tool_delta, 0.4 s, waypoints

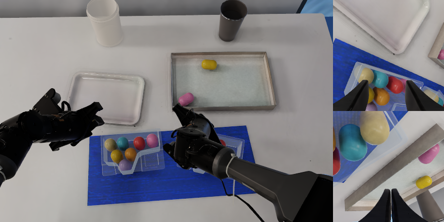R 89 739 308, 23 79 57, -71 -26 65, 0. L -196 704 286, 36 85 38, 74 -50 44, 40. Camera 855, -1 91 42, 100 1 0

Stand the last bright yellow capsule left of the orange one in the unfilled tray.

R538476461469476456500 L572423432533533544499
